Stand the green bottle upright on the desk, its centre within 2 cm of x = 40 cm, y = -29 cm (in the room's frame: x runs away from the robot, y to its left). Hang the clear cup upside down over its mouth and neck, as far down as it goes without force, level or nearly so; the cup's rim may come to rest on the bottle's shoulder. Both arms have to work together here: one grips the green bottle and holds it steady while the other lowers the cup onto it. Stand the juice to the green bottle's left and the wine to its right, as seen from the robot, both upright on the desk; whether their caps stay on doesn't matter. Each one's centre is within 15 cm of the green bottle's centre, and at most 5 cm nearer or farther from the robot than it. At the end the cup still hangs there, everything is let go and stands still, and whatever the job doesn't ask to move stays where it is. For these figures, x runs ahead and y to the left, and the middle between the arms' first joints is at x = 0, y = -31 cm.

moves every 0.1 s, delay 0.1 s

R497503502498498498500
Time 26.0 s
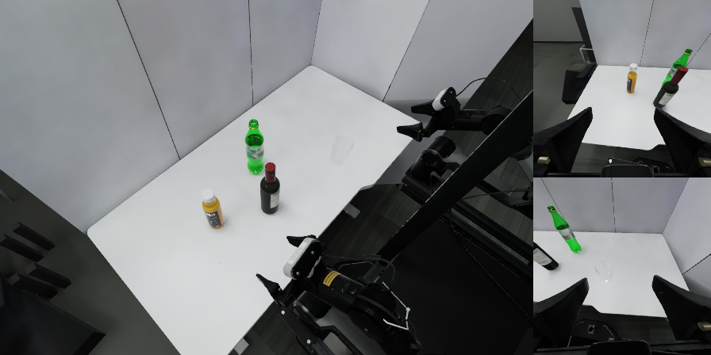C557 R607664410430549551560501580100 L504657298430549552560501580100

R493506504497497496500
R485512509494494491500
R479516513492492488500
R470521514491490485500
R465525514491490483500
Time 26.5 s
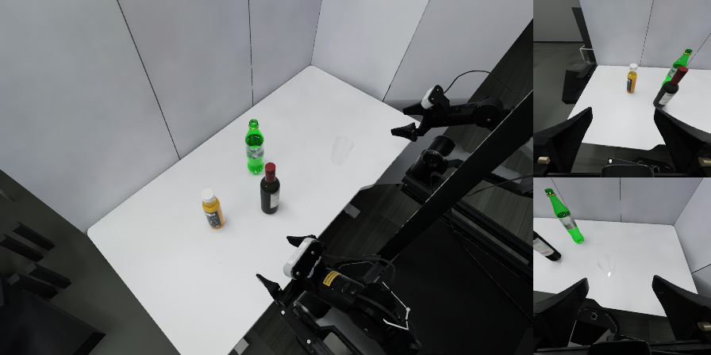C557 R601670411433564538551503586100 L504657298430549552560501580100

R461528512491490482500
R459528510492490482500
R458524508495491483500
R458522506496492485500
R462519504497494488500
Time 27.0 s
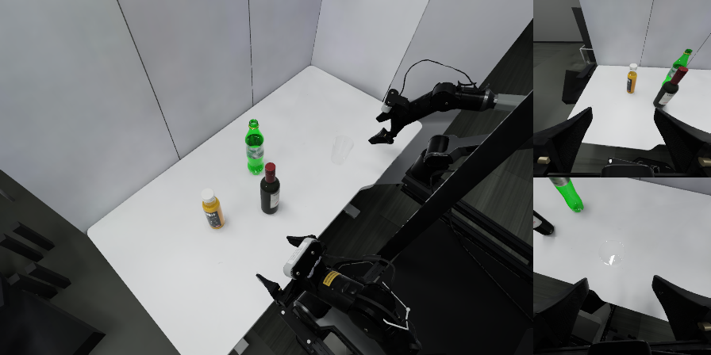C557 R586683413451585518539502592100 L504657298430549552560501580100

R467518503498495490500
R474513502499496494500
R479509502500498496500
R486503503
R491499504
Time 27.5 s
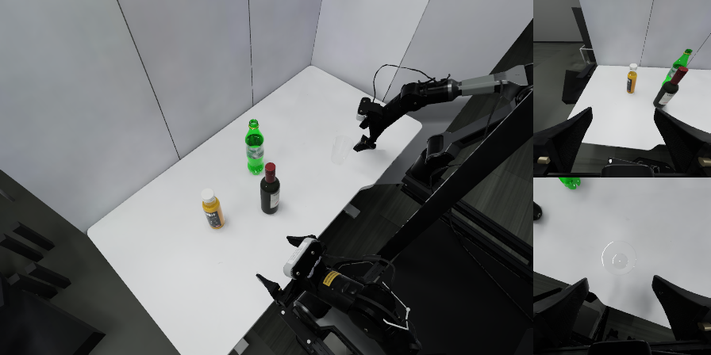C557 R578690413462592513535501594100 L504657298430549552560501580100

R494497504
R494496503
R494496503
R495497503
R496498503
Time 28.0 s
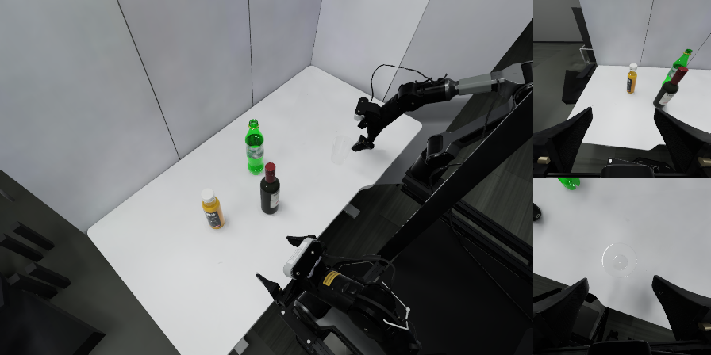C557 R577690413461591513535501594100 L504657298430549552560501580100

R497499502
R498499501
hold
hold
hold
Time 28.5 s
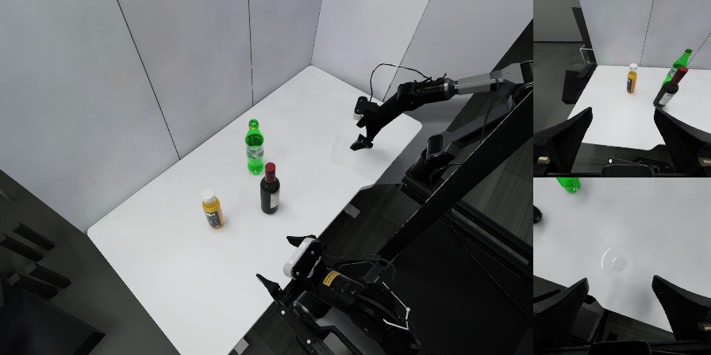C557 R577689414461591514535500594100 L504657298430549552560501580100

R496507501
R492513501
R486526503
R483536504
R484542504
R486543505
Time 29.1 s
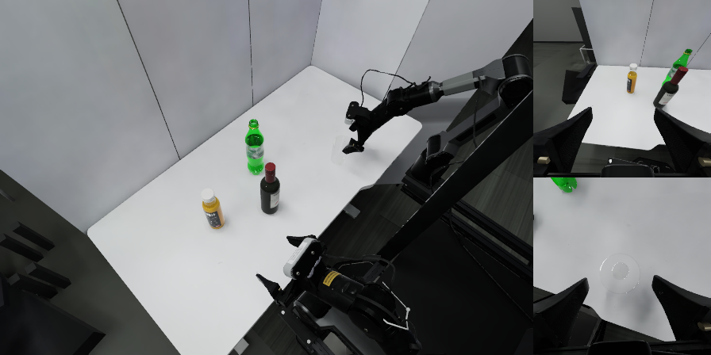C557 R570699416460591514535500594100 L504657298430549552560501580100

R490535503500499500495
R494526502500499500495
R499515501500500499491
R502509500499501499491
R505506499499501499491
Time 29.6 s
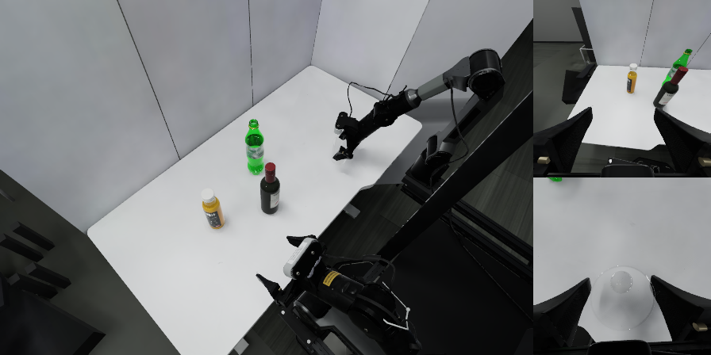C557 R566708417460590514534500594089 L504657298430549552560501580100

R505504499499500499491
R505504499499500499491
R506504499499501498491
R505504499499501498491
R504502500500501499491
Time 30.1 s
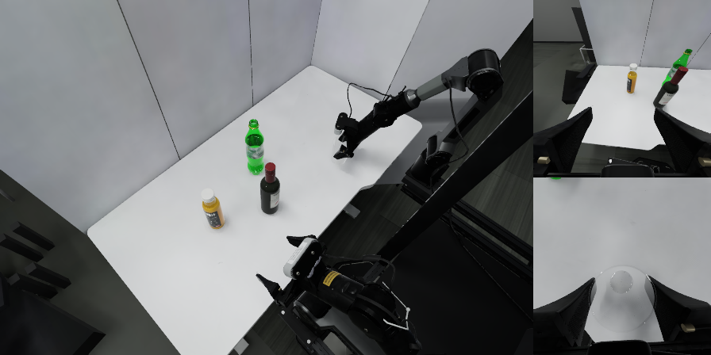C557 R566709417460591514534500594072 L504657298430549552560501580100

R503502500500500499491
R502501500500500499491
R501500500500500500491
R501500500500500500495
R501493500500500499495 L501498506501501497500
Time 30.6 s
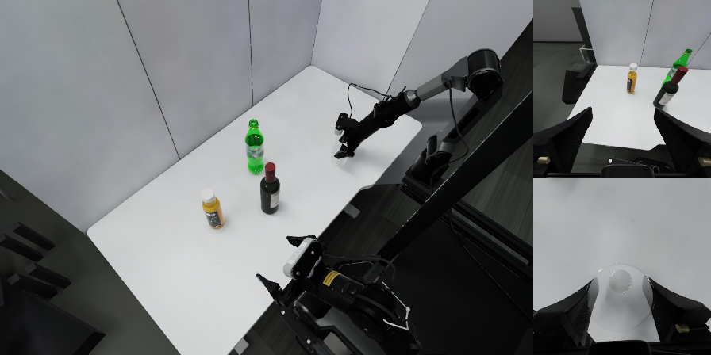C557 R566709417460591514534501594068 L504657298430549552560501580100

R502485500500500499495 L502496512502502494500
R496469498500501504506 L504490526505504487500
R486455496499503511500 L506484538508506481500
R472446491498506521500 L508478551512508475500
R464443486496507528500 L509475559514508471500
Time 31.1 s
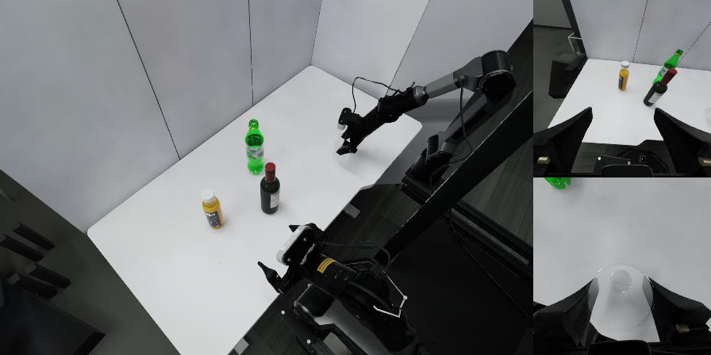C557 R565700416455588514537504593068 L506654308444559558563485576100

R460441484494508533500 L509473566514508469500
R457439485493509536500 L510471569514509467500
R459437486491508537500 L510470572514509466500
R461437487490507537500 L511470573515508466500
R465436488490505537500 L511470574515508465500
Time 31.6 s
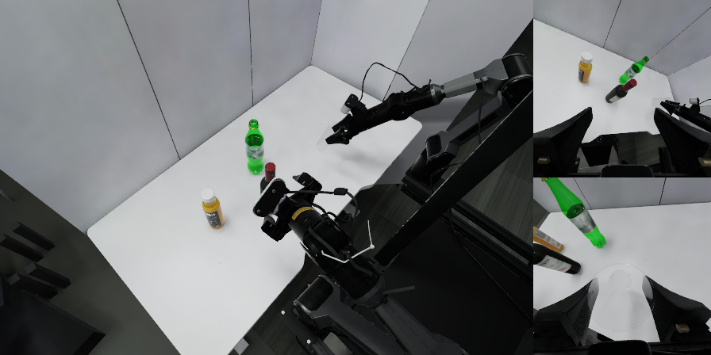C557 R552682410427566514541527587068 L509645333478565573557448563100

R468436489489504537500 L510470575514508465500
R471434490488502537500 L510469576514508465500
R473433490489500537500 L511468576514508465500
R475432490488499537500 L510469574514507466500
R476431491488499537500 L510470572513507466500
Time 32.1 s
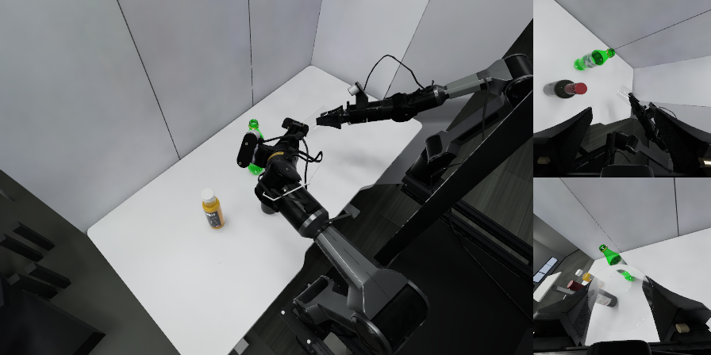C557 R538657407404523512524561576068 L513634367520550585524414545100

R479433493488498535500 L509473562512506471500
R481433495488498534500 L508475553510506475500
R485440497489498530500 L506481539508504482500
R488447497490498527500 L506485528506504487500
R492458497493498521500 L505491516504503492500
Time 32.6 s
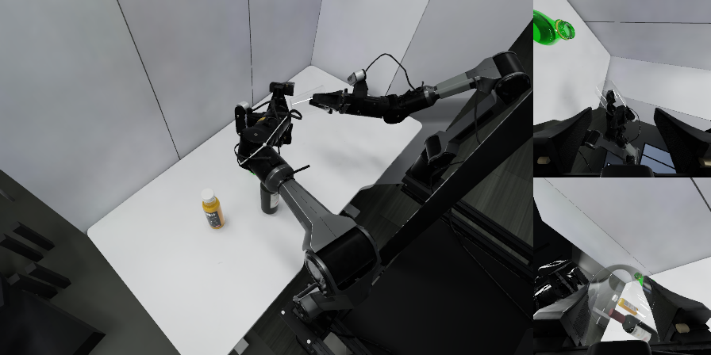C557 R530637405401486510496576565068 L515626388538529588496406533100

R495466498495499516500 L504494508503502496500
R497475498497499511500 L503496504
R498482498499500507500 L502497502
R499486498500500505500 L502497502
R499487498500500504500 L502498502
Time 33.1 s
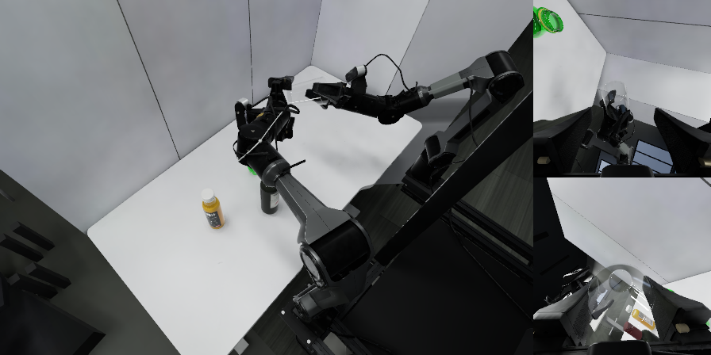C557 R529632405403477510488578561068 L515625389539526588493405532100

R499487499500500504500 L502498502
R499487498500500504500 L501498501
R499490499501500504500
R500494499
R500497500
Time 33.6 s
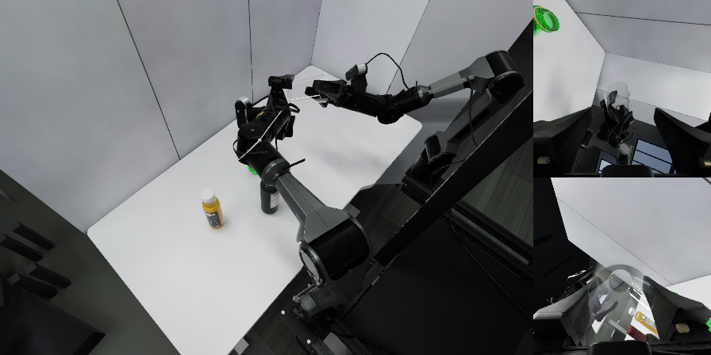C557 R529629404404473510485578561068 L515625390539525588493405530100

hold
hold
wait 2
L503504504
L505507509
L510512519500500501500
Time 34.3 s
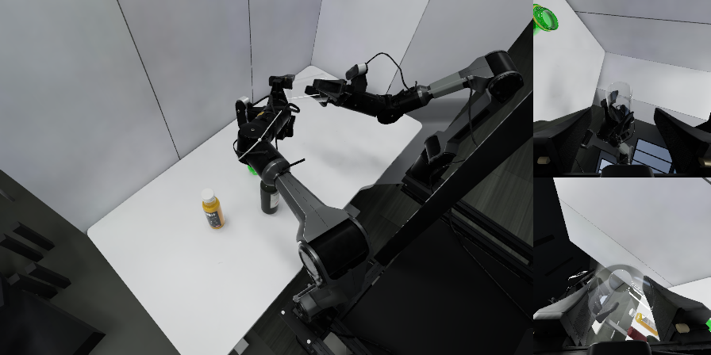C557 R529629405404472510484578561068 L516625391541525588494405531100

L512516526
L512514531
L511511531
L508506525500499500495
L505504519500499500495
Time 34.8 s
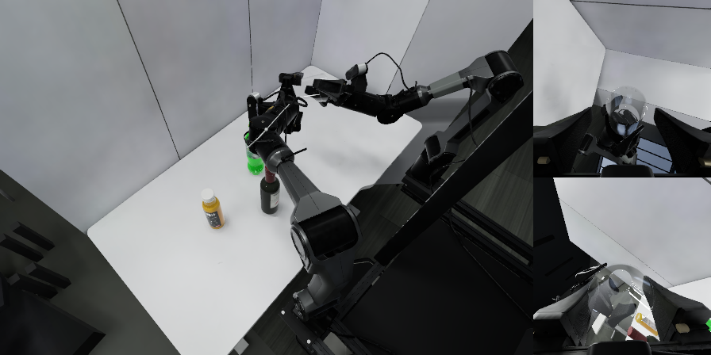C557 R529628405404472510484578561068 L522631401542526587494405531099

L502502511500498500491
L500501506500498500491
L499499503500498500491
L498499502500498500491
L498499501500498500491
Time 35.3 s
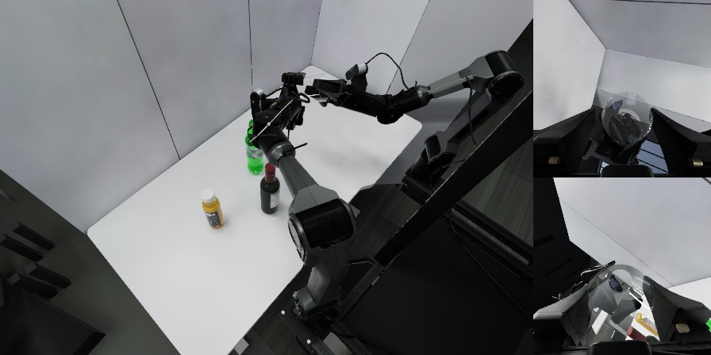C557 R529628405404472510484578561068 L523632404542526587495405531081

L498500501500499500491
L499500501500499500491
L500500500500499500491
L500500500500499500491
L500500500500500500491
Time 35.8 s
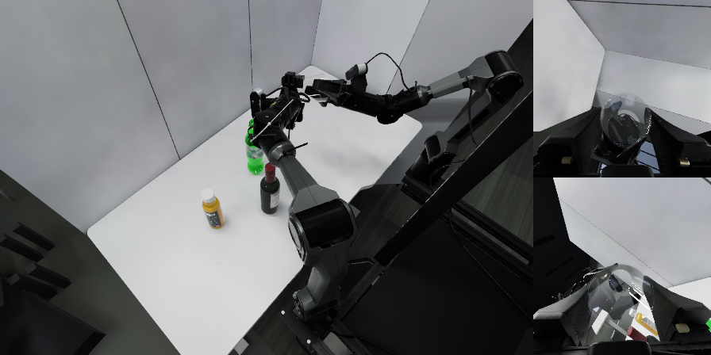C557 R528629405404473510484578561068 L523632405541526588494405531066

L500500499500500500491
L500501499500501500491
L500501499500500500495
L500501499500500500495
L500501500500500500495
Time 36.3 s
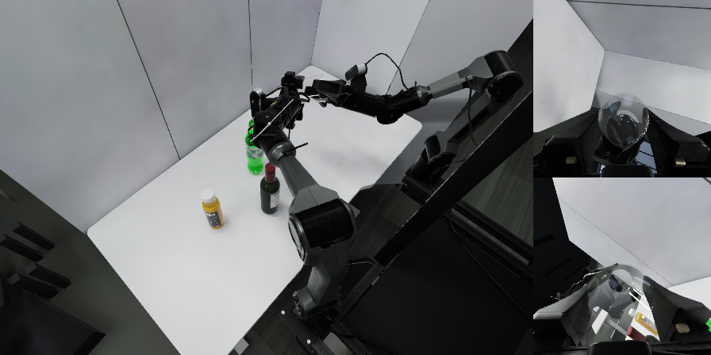C557 R528629405404473510485578561068 L523632405540526588494405531062

R501499499500500500530 L500501500500500500506
R501499500500500500530
R501499500500500500519
hold
hold
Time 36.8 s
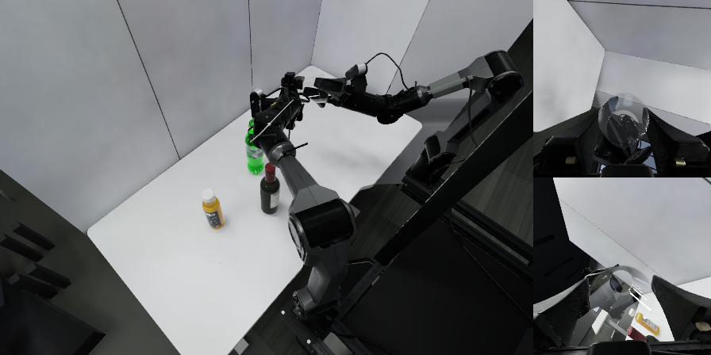C557 R529629405404472510484578561098 L523632405540526588494405531062

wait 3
R509504499
R517506498
R529513496
R537517495
R528525495504500496500
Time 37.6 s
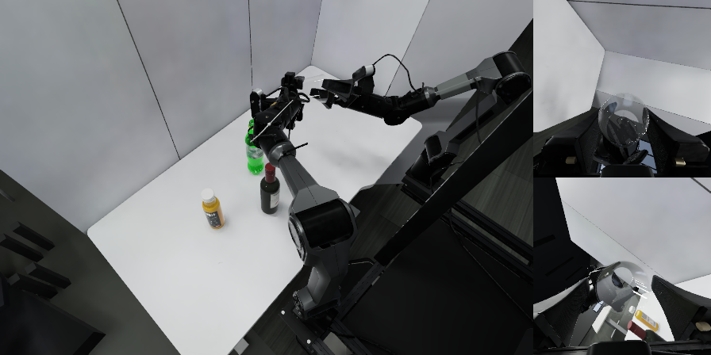C557 R537631403404473510484578561098 L523632405540526588494405531062

R515532495509501493500
R493546495517501487500 L498500498500501504500
R478557495523501483500 L496500497499501507500
R463570496527501479500 L492500495499502515500
R456575498530501478500 L490498492499502521500
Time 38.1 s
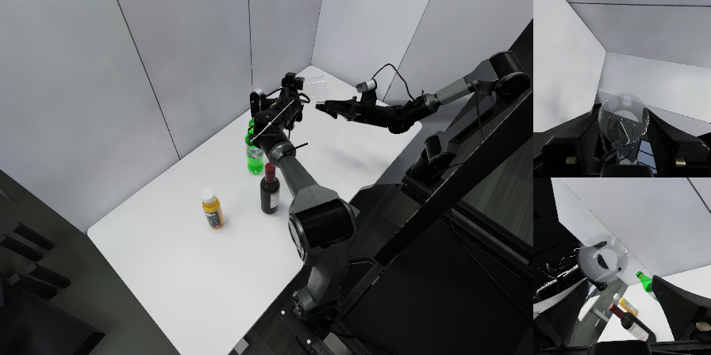C557 R535649402401488507498564577098 L522633405540529587500405532062

R453574499531500479500 L486496489499503528500
R452573500532499480500 L484495487499504532500
R455572500530498481500 L481493485498504535500
R457573501529498482500 L480494485498504536500
R464566502525498484500 L479493485497504536500
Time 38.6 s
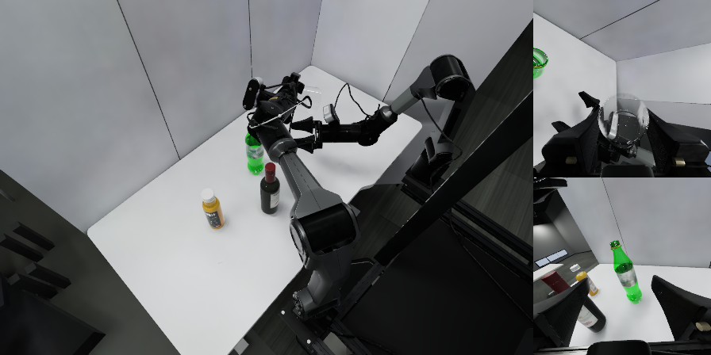C557 R516679403401512506509524597098 L516633400529547583542415533062

R470559503521499485500 L479493486497504536500
R479545502515499489500 L478492486497504536500
R485534501511499491500 L479491486497504536500
R493521500506500495500 L479489486496504537500
R497513500503500497500 L478488487496504537500
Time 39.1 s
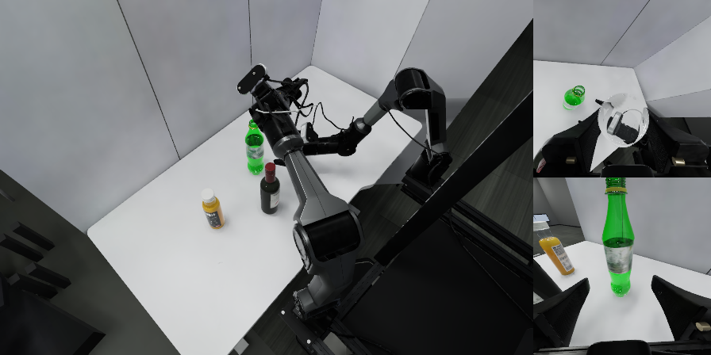C557 R507695404403524508508500600098 L507632395508561579578447534062

R499509499 L478487488496503536500
R499506499 L478486489496503534500
R500506499 L481486490496502529500
R500506500 L483486491497502526500
R500505500 L487488493498501519500
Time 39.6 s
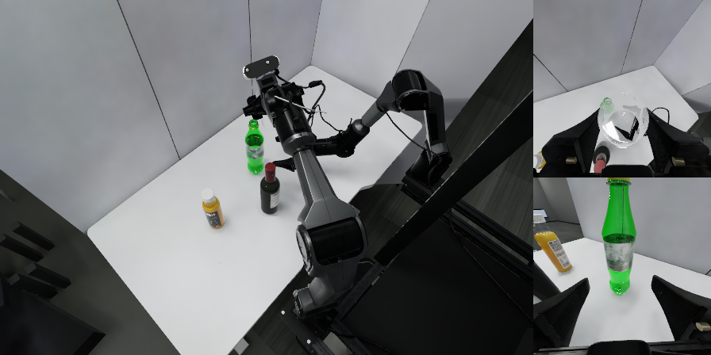C557 R507697404403525508508499600098 L500629391485566574594487531062

R500503500 L489488495499501515500
L493490497500500509500
L496490497501500505500
L498491498502499503500
L498491498502499502500
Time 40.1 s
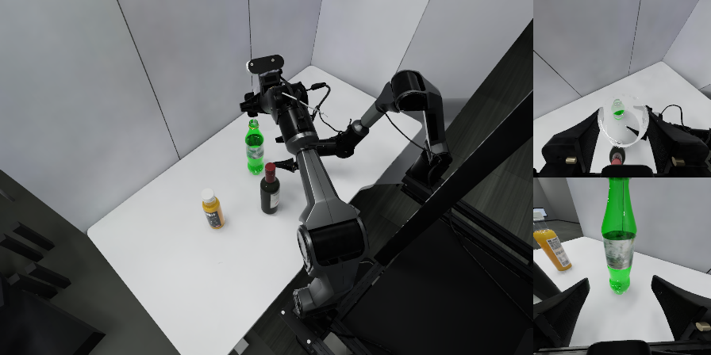C557 R507698404404525508508499600098 L498629390479566572596498529062

L498492498
L498492499
L498493499
L499495500
L500497500
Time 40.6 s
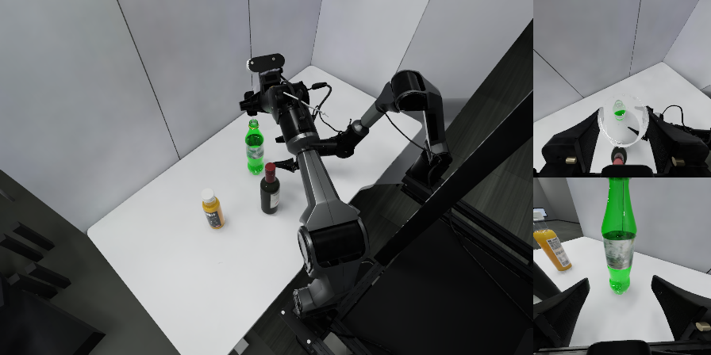C557 R507698404404525508508499600098 L497627390478565573596500530062

hold
hold
hold
hold
R493499500
R485497501
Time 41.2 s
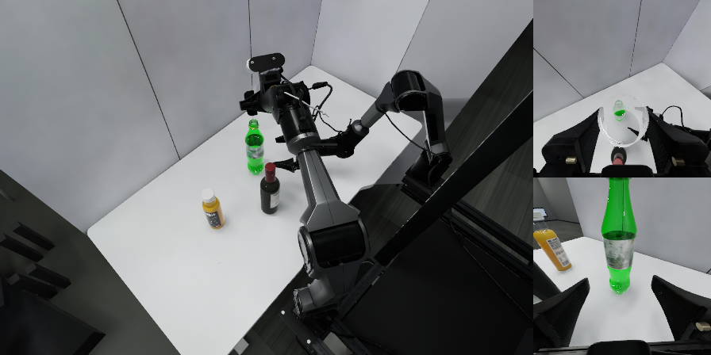C557 R507697404404525508508499600098 L497627390477564573595499530062

R472498502
R463500503
R460506503
R461511503
R471512503500500498494
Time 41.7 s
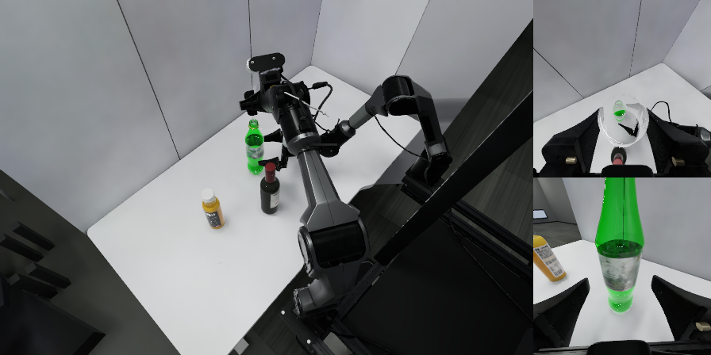C557 R493697405403524508508500600098 L497627390477564573595499530062

R479510502500500498494
R489506501500500499488
R494503501500500499488
R498501500500500500488
R499500500500500500488
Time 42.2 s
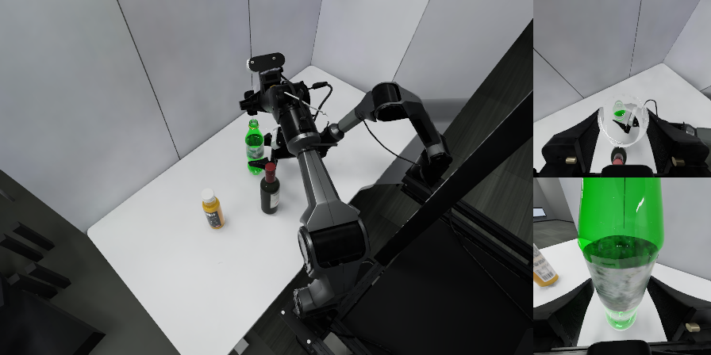C557 R486701405404526508508500600079 L497627390477564573595499530062

R500499500500500500488
R500499500500500500488
R500499500500500500488
R500499500500500500488
R500499500500500500488
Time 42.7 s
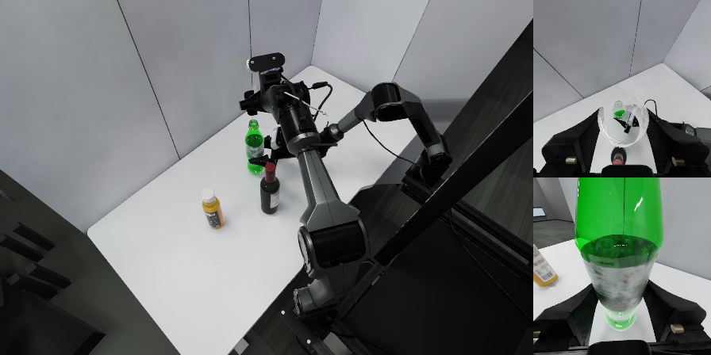C557 R486701405404526508508500600060 L497627390477564573595499530062

R500499500500500500494
R496482501501500504494
R492464501501500509494
R492456501501500509504
R493449501501500510500
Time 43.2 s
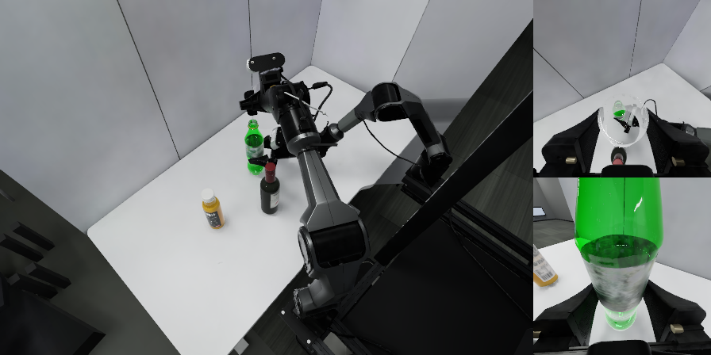C557 R486701405404527508508500600060 L497627390477564573595499530062

R500444500501500510500
R506442499501500511500
R522454496501499510500 L502504505500501500500
R536469494501499509500 L505508510500502500500
R537481494501499508500 L511517521500504500500
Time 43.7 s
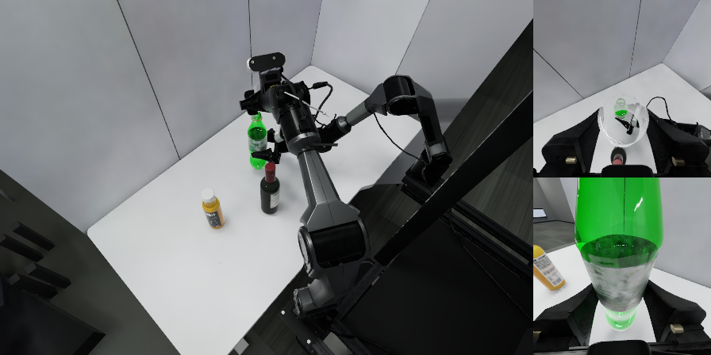C557 R493693404404526508508500600060 L498626391478563574596499529062

R532485494501499509500 L515527531500506500500
R517486495501499510500 L517534534499506500500
R506487497501499511500 L517536533498506500500
R498485499502500511500 L513529525498504500500
R496487499501500510500 L509523518499503500500
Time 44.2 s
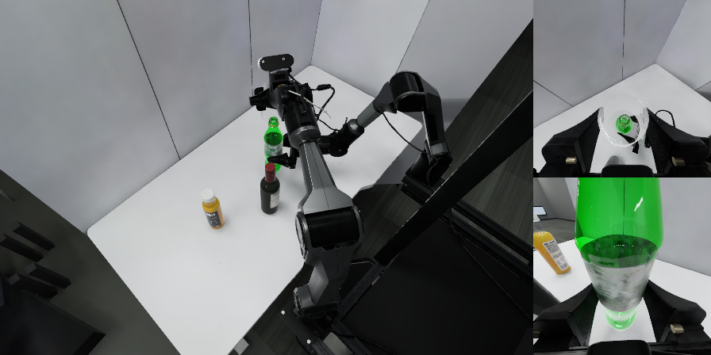C557 R502697403404526508508500600060 L504634402483562577597499522062

R498489499501500508500 L505516510
R499490499501500506500 L502512505
R502498500501500503500 L501511503
R504507499500500500500 L500511502
R503502500 L500511501
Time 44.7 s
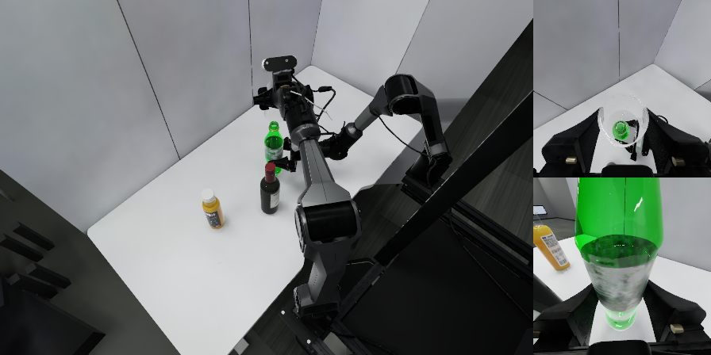C557 R503701403404528507508500600060 L506636405484560578598499520062

R502498500 L500511501497500500500
R502499500 L500509501
R502499500 L500505501
R502499500 L500503500
R502498500
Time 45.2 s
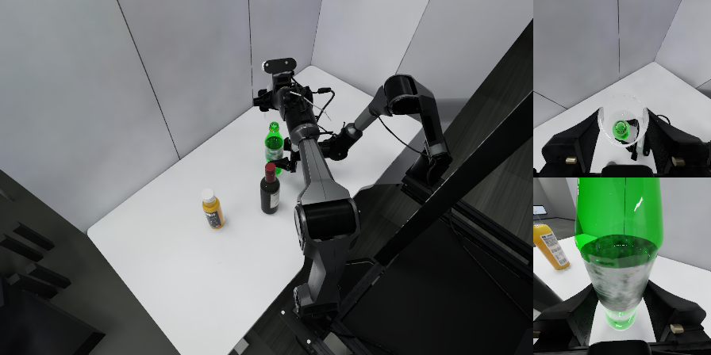C557 R503701403404527507508500600060 L506639405484562577598500520062

hold
hold
hold
hold
hold
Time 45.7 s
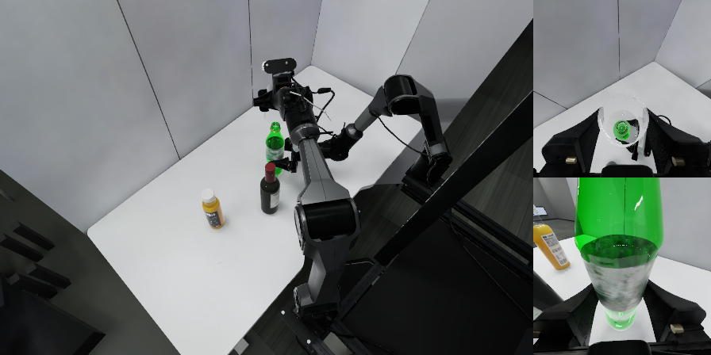C557 R503701403404526507508500600060 L506639405484562577598500520062

L500508499
L500515499
L499523500
L498525502
L498526502504500500500
L497526502504500500500
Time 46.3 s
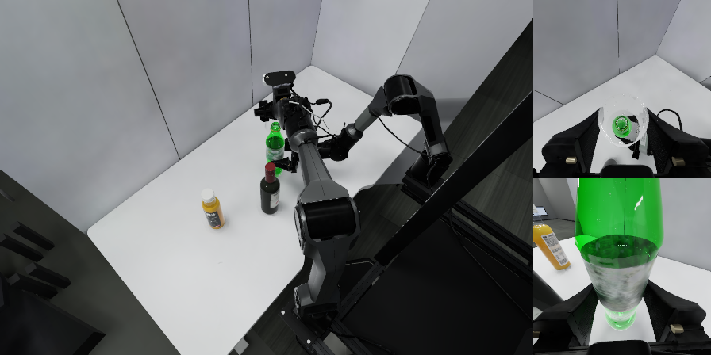C557 R503701403404526507508500600060 L506650405485565575598500520062

L497526502504499500500
L497526502504500501500
L497524502503499500500
L496522502
L496515502
